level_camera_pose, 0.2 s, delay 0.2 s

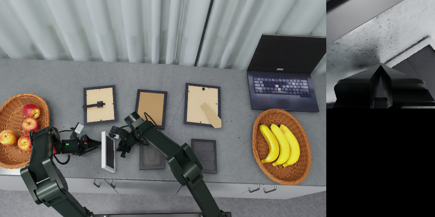R -163 1124 324, -65 72 -24, -19 -46 -87, 0. L -242 1042 319, 85 48 21, -48 87 -5, 43. Camera 1135, 3 90 43, 100 -4 0
R459781331435572476481454413000 L439761330585548521452587495043

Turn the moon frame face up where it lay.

R461780332436573476480454413000 L445755331578558523442581493044
